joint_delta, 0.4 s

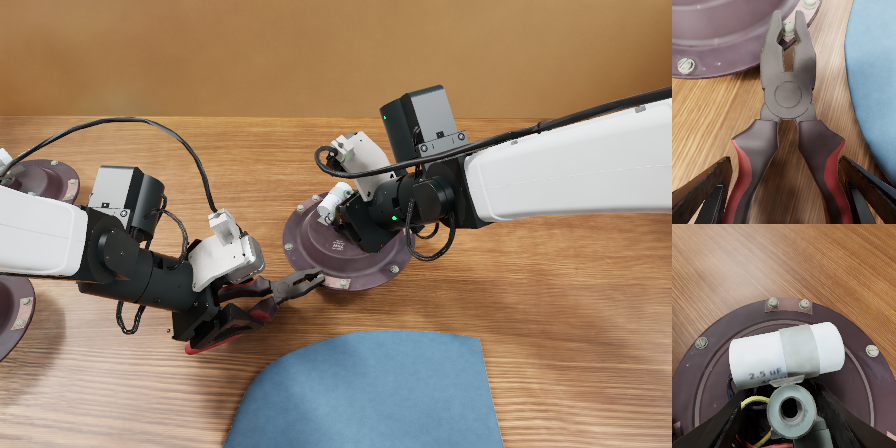R joints 26 109 64 -3 -15 -17, 415 -1 87, 47 52 -72, 75 -66 2, 39. L joints -3 99 41 -10 39 60, 309 123 41, 24 -66 -72, -94 -33 -1, 68. Camera 1 -1 531, 67 3 -74, 3 -100 -1

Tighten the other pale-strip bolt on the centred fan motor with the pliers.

R500500500500500500492 L499524507502501501513
